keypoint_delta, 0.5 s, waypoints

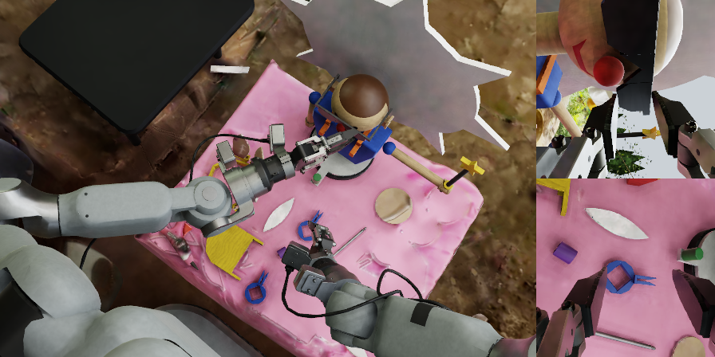R 77 1163 189, -17 80 58, 39 -48 78, 56. L 154 988 345, 92 0 40, 0 -100 -1, 28. Camera 1275, 0 97 26, 100 0 0

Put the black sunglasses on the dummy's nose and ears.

R500500500498502497502498503 L501508498501527501501472500
